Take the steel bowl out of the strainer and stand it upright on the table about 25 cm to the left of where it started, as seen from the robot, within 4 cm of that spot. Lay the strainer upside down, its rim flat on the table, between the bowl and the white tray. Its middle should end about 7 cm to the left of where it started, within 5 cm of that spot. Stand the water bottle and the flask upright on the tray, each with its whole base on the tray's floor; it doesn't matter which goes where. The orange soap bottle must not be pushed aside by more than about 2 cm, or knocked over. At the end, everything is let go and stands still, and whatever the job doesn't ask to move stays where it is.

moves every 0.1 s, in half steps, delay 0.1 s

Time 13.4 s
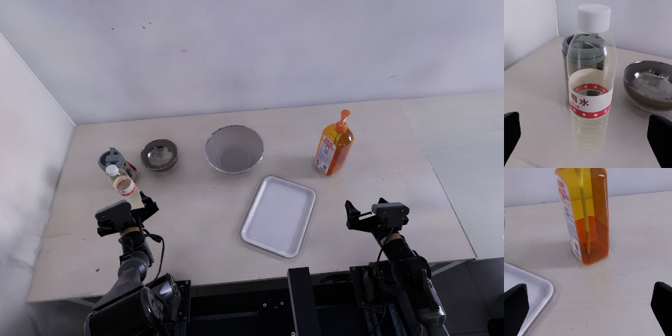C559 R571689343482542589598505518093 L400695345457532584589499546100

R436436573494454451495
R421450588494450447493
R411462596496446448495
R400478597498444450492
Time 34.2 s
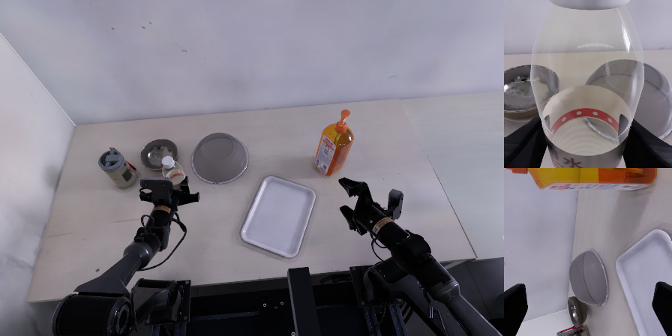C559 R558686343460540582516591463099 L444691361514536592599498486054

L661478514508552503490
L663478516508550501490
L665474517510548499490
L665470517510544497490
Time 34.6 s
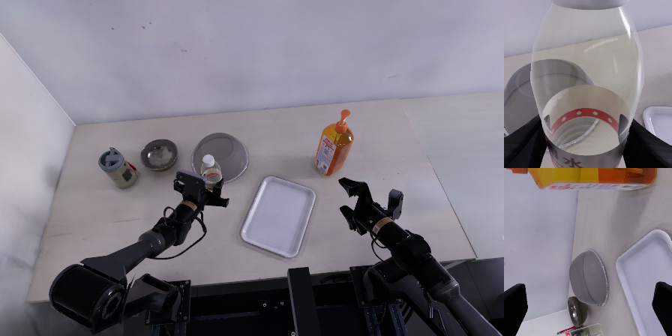C559 R558686343460540582516591463099 L471691362540539583590499457054

L667470517510542497490
L667470517510538497490
L667472515510536497490
L654482512508530497490
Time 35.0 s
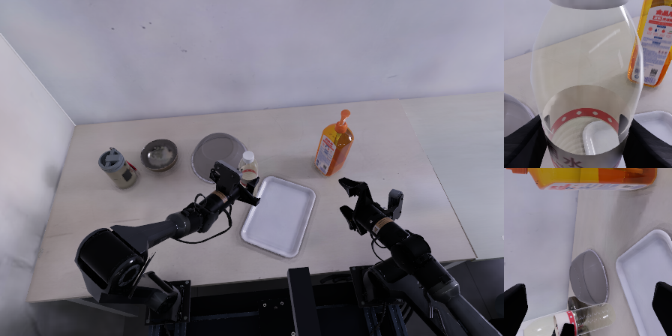C559 R558686343460540582516591463099 L499690363558538572578499437054

L638492510508524497490
L600516508506518496490
L568534507506512496490
L535536509506506496490
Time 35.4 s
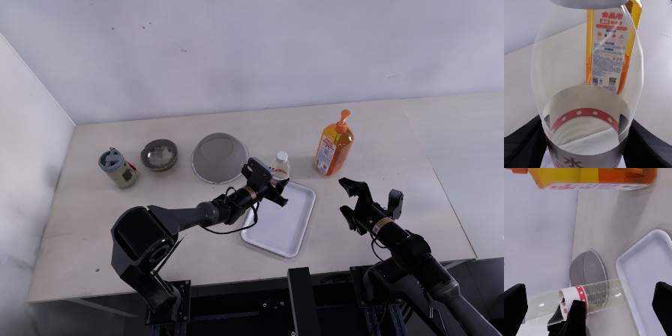C559 R558686343460540582516591463099 L517698364566540564570499428054

L521528510508502495490
L515512509511502493490
L509506509511500491490
L506502506511500493490
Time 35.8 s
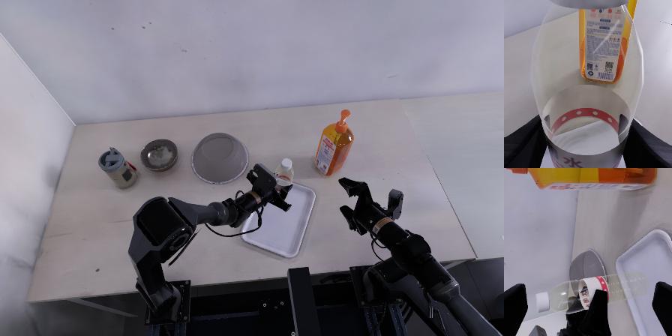C559 R558686343460540582516591463099 L519704364567539564569499428054

L504500506508500495490
L504500504508502495490
L504504502506500496490
L502504504
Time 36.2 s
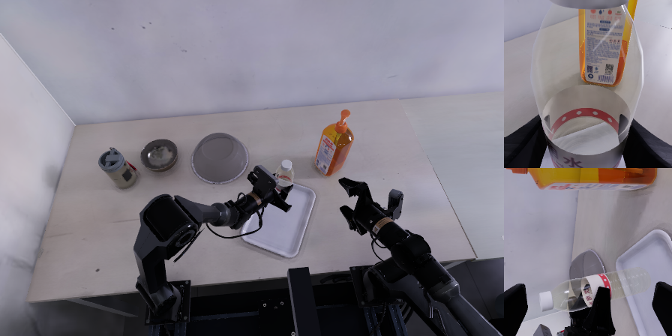C559 R558686343460540582516591463099 L519705365568536565569499428054

L500502502
hold
hold
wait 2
L498502500502500500535
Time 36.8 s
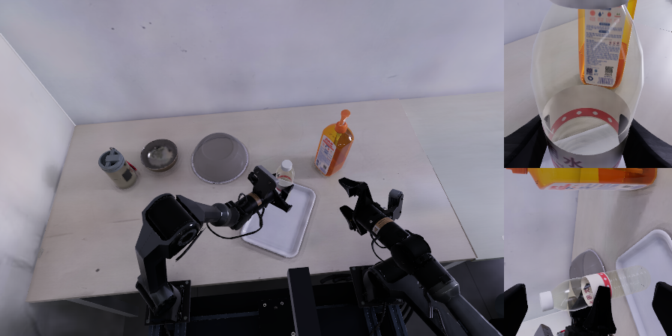C559 R558686343460540582516591463099 L520705365568535565569499428054

L498502500502500500535
L498506500500500502524
L496516498496500506505
L496518498496500506500
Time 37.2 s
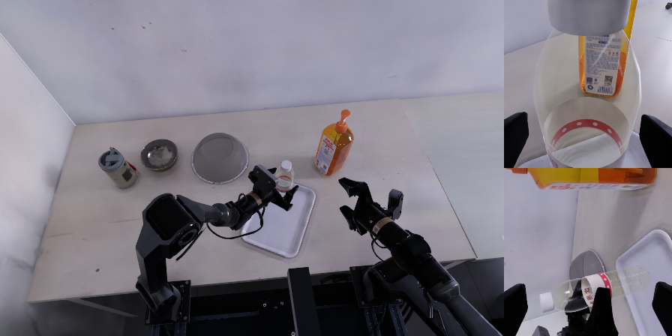C559 R558686343460540582516591463099 L520702365569531566569500428087

L496516498496500506500
L496514498496500506500
L496512498
L498508498
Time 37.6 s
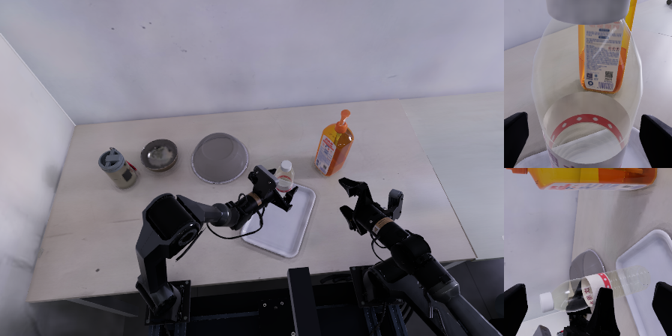C559 R558686343460540582516591463099 L520704365568533565569500428087

hold
hold
hold
L485492487
L472484474
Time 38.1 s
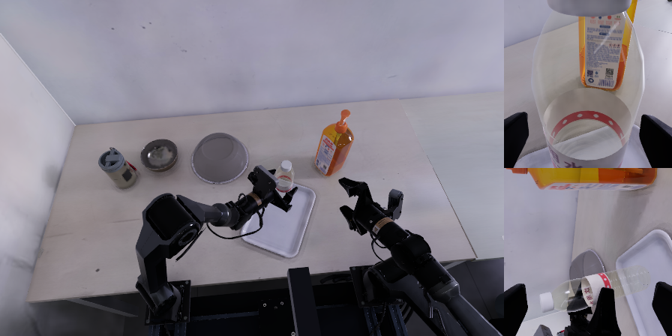C559 R558686343460540582516591463099 L519704365568534565569500428087

L449470452
L435460437
L404458443498494502500
L379460455494486506500
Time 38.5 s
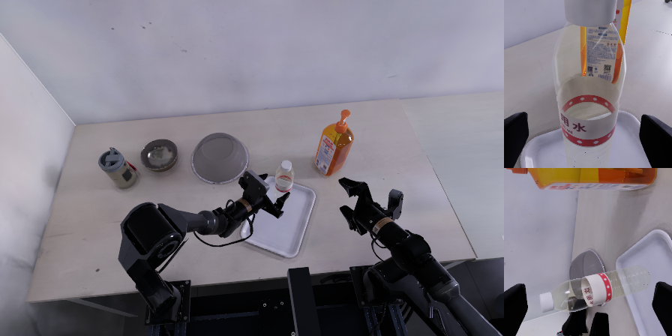C559 R558686343460540582516591463099 L509698355568534565569500428087

L356472491487472511500
L342484518481462517500
L337492530477454518500
L337496532473452516500
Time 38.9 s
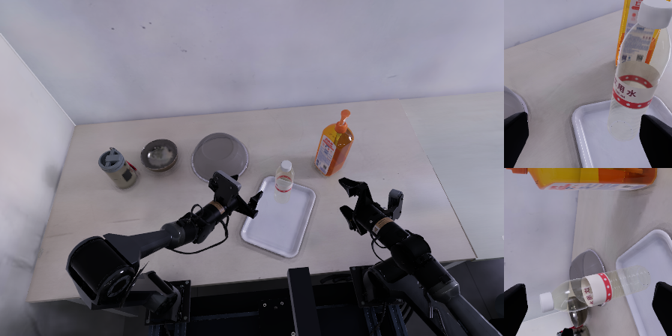C559 R558686343460540582516591463099 L484692356551544574582500443087

L335496532473450514505
L335492536473446510505
L337486538473446510500
L337484536473444506500
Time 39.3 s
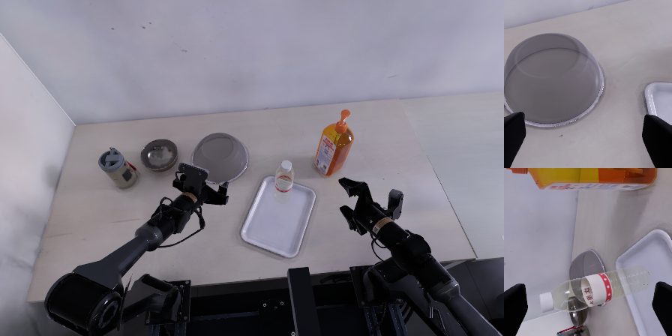C559 R558686343460540582516591463099 L453692363520561577597500475092

L337484534474444504500
L337484534472444502500
L337488534470446500505
L335492534470448498505
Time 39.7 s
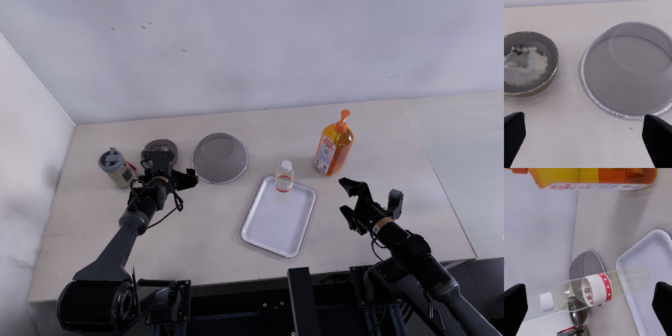C559 R558686343460540582516591463099 L430689369499571571600499503094

L335492532470452496500
L335492530470454496500
L343492528472458494500
L350494527473460492500
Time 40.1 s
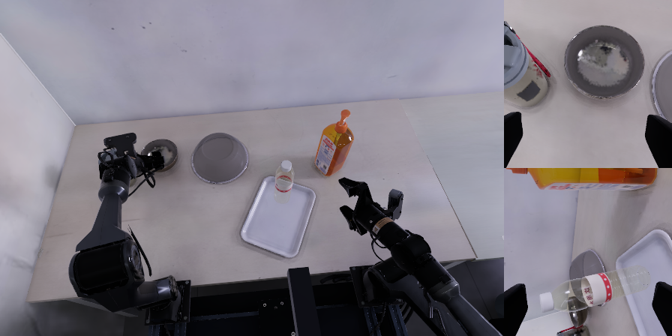C559 R558686343460540582516591463099 L400687376483582554595499532096

L370496520477468492500
L387496515481472493500
L413498509484480493500
L431498507488484495500
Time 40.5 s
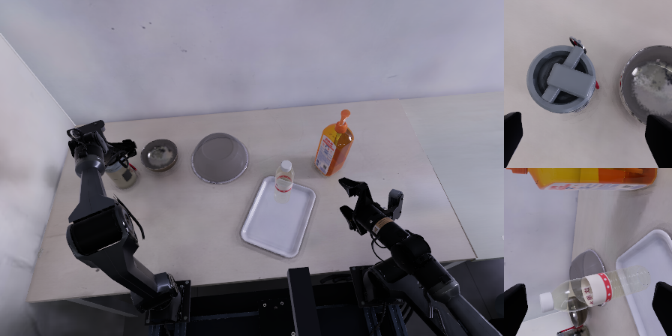C559 R558686343460540582516591463099 L384686380480588544590498544096

L458500501492490497500
L478500498496494500500
L488500495
L488500495
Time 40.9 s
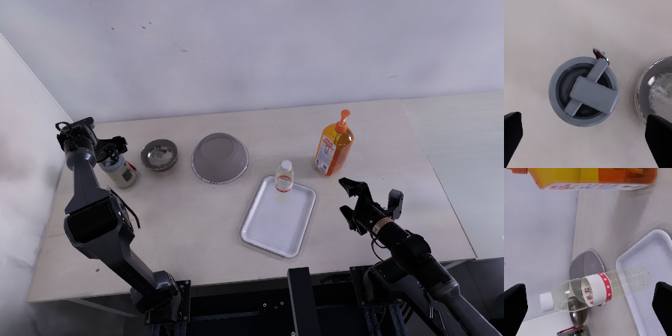C559 R558686343460540582516591463099 L380686381480589540588498547096

L490500495
L490500495
L490500497
L494500498
hold
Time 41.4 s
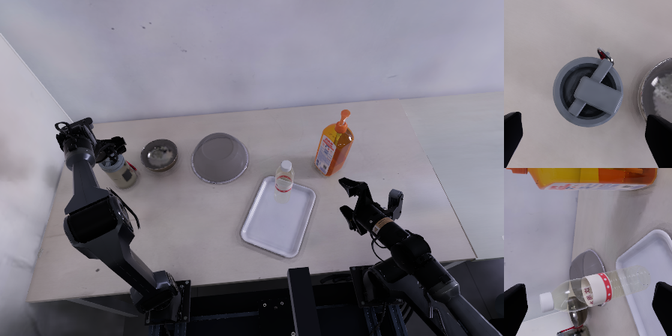C559 R558686343460540582516591463099 L379686380479589540588499548096

hold
hold
L499520508
L499540516
L494562528
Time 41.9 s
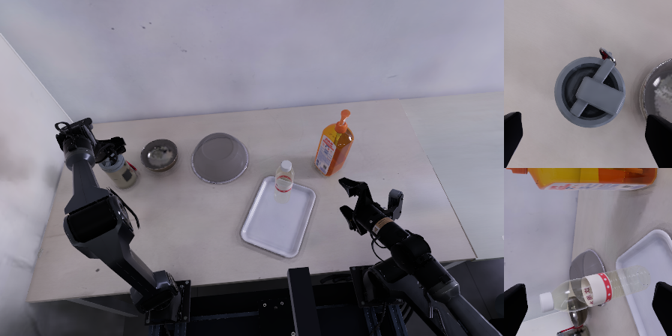C559 R558686343460540582516591463099 L379688381479590539587499549096

L489576533
L489570533
L492560531
L496544526
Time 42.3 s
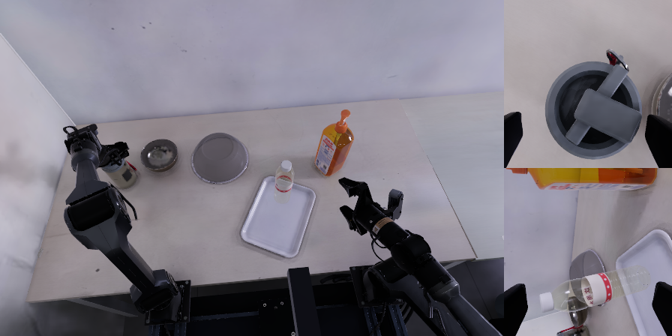C559 R558686343460540582516591463099 L376700385479590538587499550096

L498532522
L503524516
L503520514
L505512510
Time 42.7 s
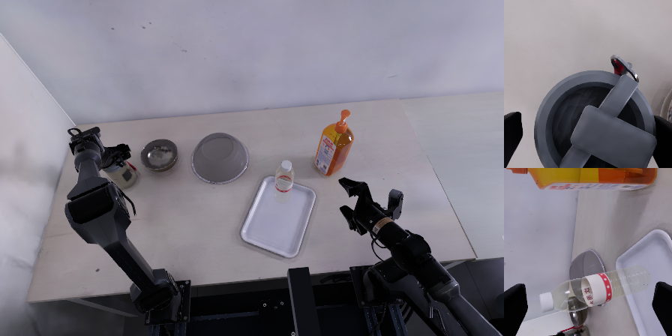C559 R558686343460540582516591463099 L375704387479590538587499550096

L505506508
L508504507502502500462
L508502507502502500462
L506504506500502500477
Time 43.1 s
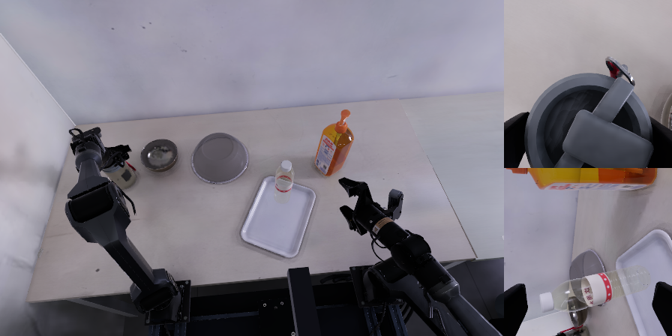C559 R558686343460540582516591463099 L375705387479590539587499549079

L506504504500502500480
L506502504500502500480
L504502504500500500480
L504502504
L504502504
L504502502
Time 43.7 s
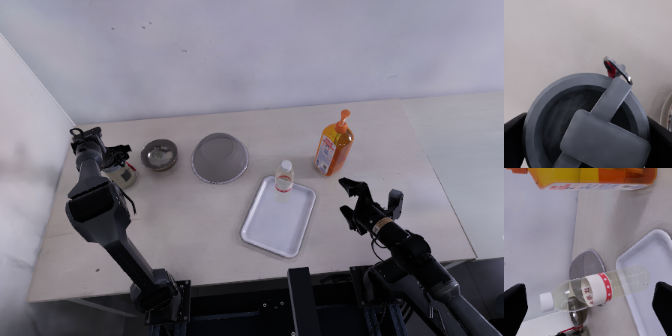C559 R558686343460540582516591463099 L375705387479590539587499549079

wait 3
L498482498
L492462495
L500432480
L505402464502498500490
L537400435506502502490
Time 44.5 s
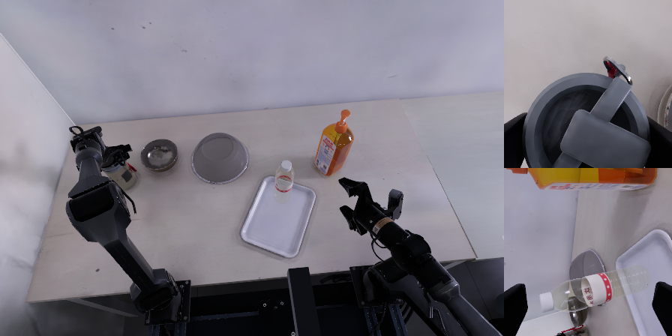C559 R558686343460540582516591463099 L377703385481592534587499549079

L567408413510506505490
L592436393510510505490
L607458386508514503490
L613466390510520503490
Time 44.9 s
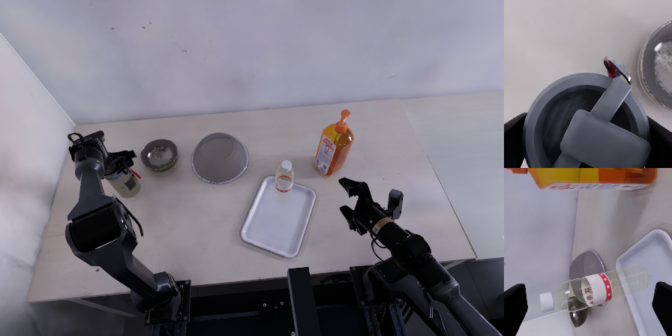C559 R558686343460540582516591463099 L394693365484592536590499544079

L614466394512524505490
L622468405512532505490
L629470413512538503490
L638474422510550503490
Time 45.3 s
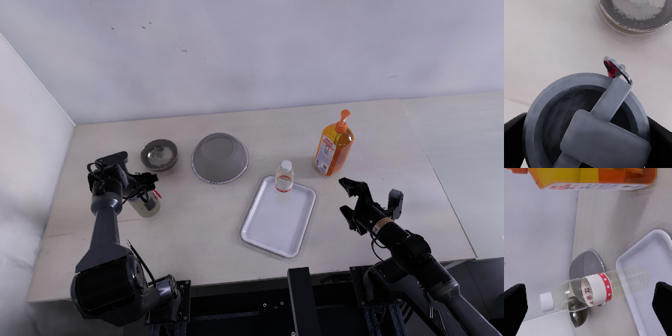C559 R558686343460540582516591463099 L413691350489591541596498530079

L644478429508560503490
L645480443506566500490
L640480452506570500490
L639480466506570500490
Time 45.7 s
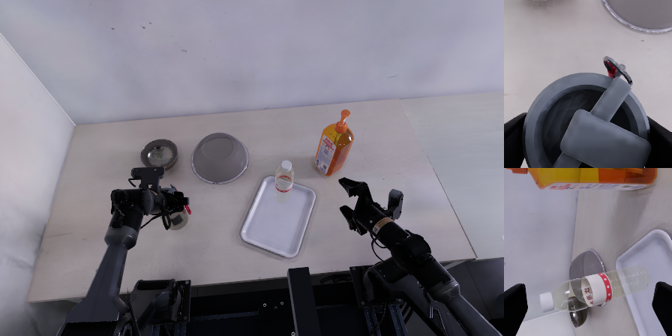C559 R558686343460540582516591463099 L439690340505590543600498492079

L642480477506572500490
L649480487506570498490
L655478498508566499490
L662476504508560497490
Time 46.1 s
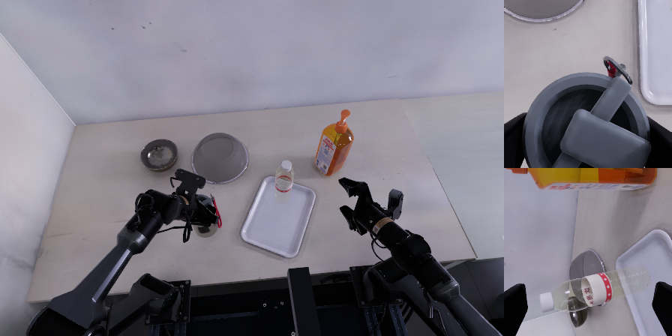C559 R558686343460540582516591463099 L467690335523591534585498447079

L668472511510556495490
L670472511511548493490
L672472511511544493490
L660476510509536493490
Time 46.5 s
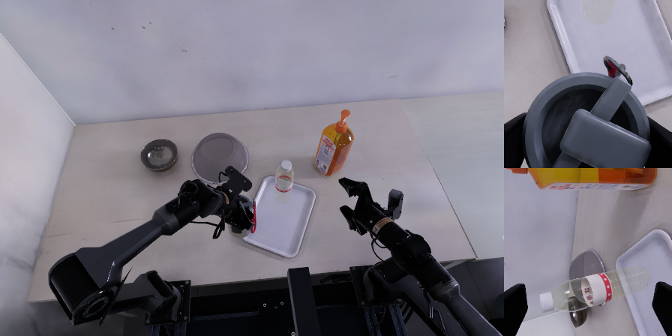C559 R558686343460540582516591463099 L491690334531591526568498426079

L648480511509530493490
L612502510507520492490
L581522510507514490490
L547530512507508492490
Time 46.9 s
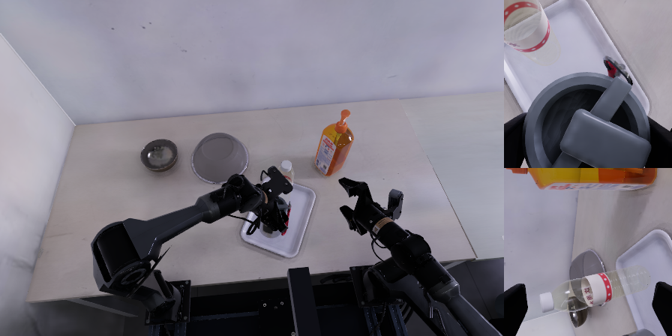C559 R558686343460540582516591463099 L512696335535591522556498417079

L527530512507504492490
L513522511507502492490
L507518511507500492490
L505508510507500492490
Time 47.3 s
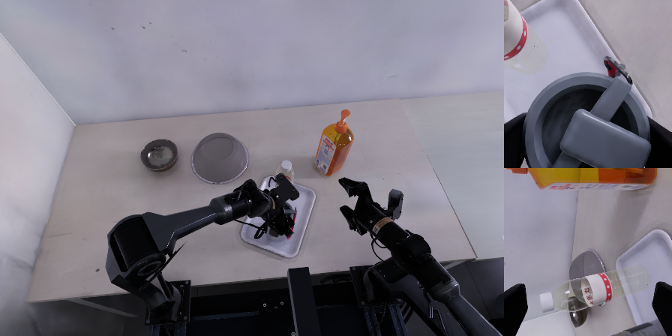C559 R558686343460540582516591463099 L514703335535591522555499417079

L507502511507500492490
L507496511507500492490
L505496510505500492490
L501496508504500494490
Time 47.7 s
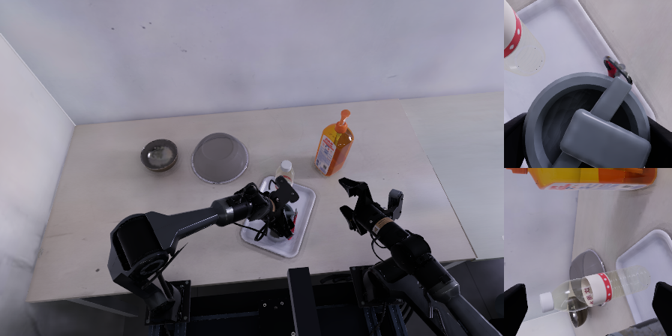C559 R558686343460540582516591463099 L515704335537590523555499417079

L499494508
L498494506
L498494506
L498494506
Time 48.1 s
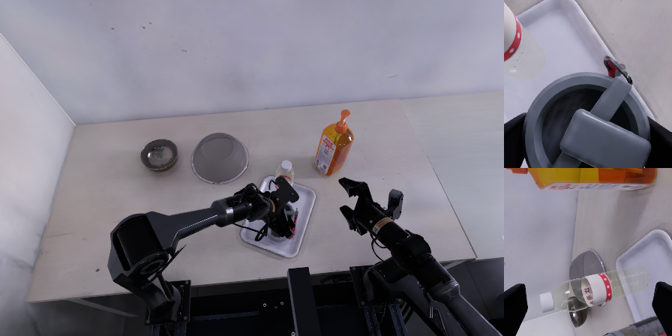C559 R558686343460540582516591463099 L515704335538590524555499417079

L498494506
L498494506
L498496506
L498496504
L498496504
L500496504
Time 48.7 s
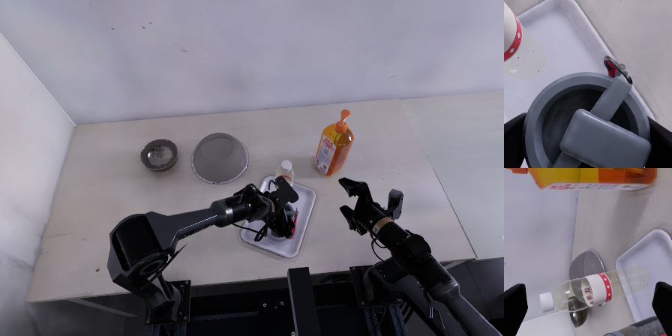C559 R558686343460540582516591463099 L515704335538589524555499417079

L500496502
L500496502
hold
hold
L500498502500500500522
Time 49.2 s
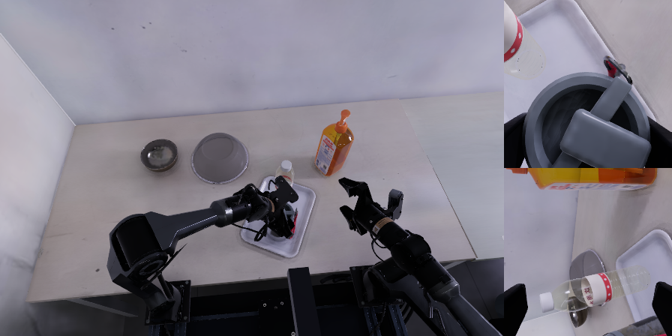C559 R558686343460540582516591463099 L515704335538589524555499417082

L500498500500500500522
L500498500500500500516
hold
hold
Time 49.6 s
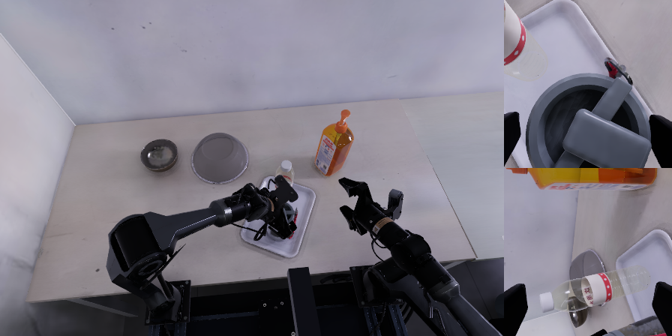C559 R558686343460540582516591463099 L515704336539589524555499416100

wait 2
L494486494
L487470489
L475442484
L466426477
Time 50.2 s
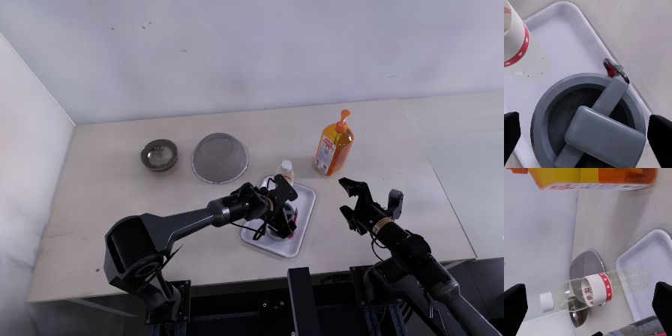C559 R558686343460540582516591463099 L513699335539589525555499416100

L462408475
L462398475
L471402482
L479414486
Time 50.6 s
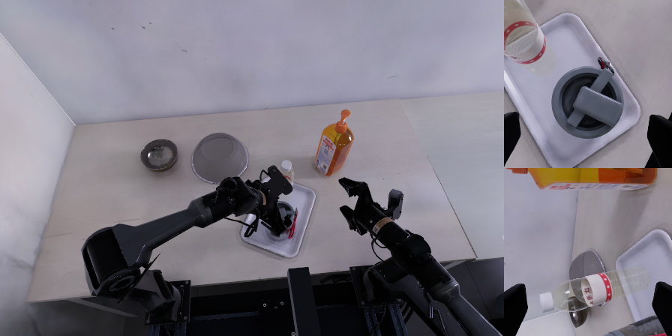C559 R558686343460540582516591463099 L509682332540588525555499416100

L487438491
L490456493
L492478495
L494494498
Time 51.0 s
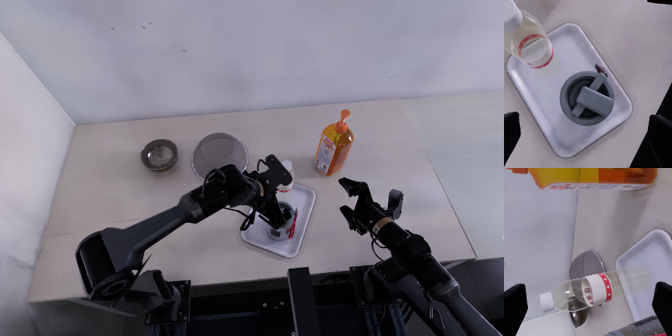C559 R558686343460540582516591463099 L508672331540588525555499416100

L494502498
L494504498
L496504498
L496504498
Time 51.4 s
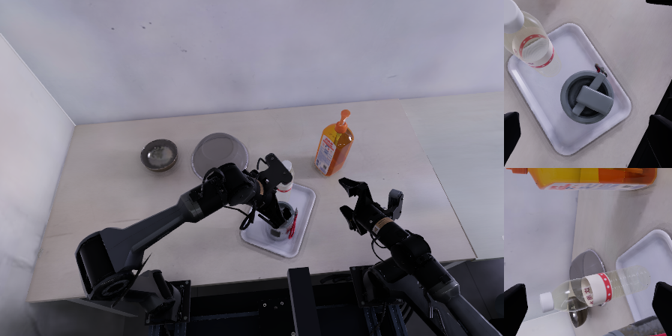C559 R558686343460540582516591463099 L508672331539589524555499416100

L496502498
hold
hold
hold
